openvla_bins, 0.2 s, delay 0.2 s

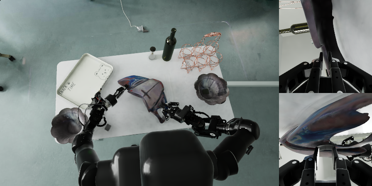R 146 81 1114, -71 -40 58, -65 70 -31, 27. L -91 -40 1161, 66 -64 40, -21 35 91, 14. Camera 1166, -1 -31 -95

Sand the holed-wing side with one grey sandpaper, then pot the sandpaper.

131 126 129 126 128 135 0 128 128 128 129 128 128 0
